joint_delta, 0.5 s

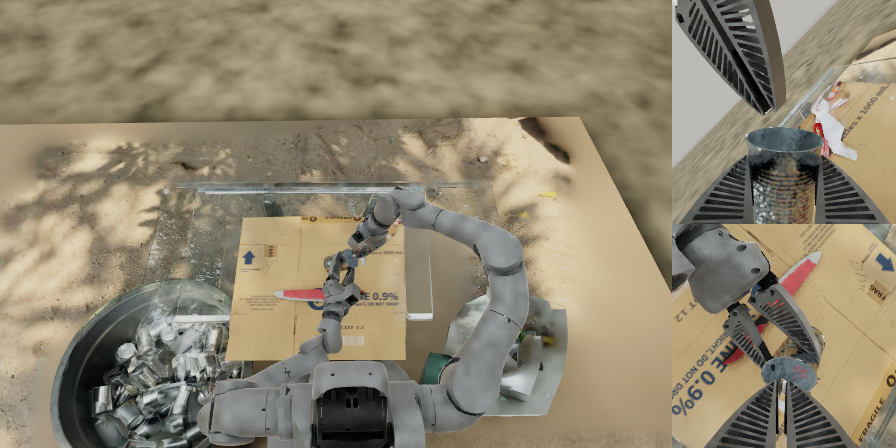R joints 55 -37 -119 -90 26 -4 57, 546 -55 175, 3 27 -96, 78 59 19, 8. L joints 47 29 58 -117 8 43 34, 547 -14 111, 95 -19 -24, -31 -67 -67, 70. Camera -100 27 1377, 54 -1 -84, -2 -100 0

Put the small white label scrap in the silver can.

R479518498518496501483498 L500500500500500500500492
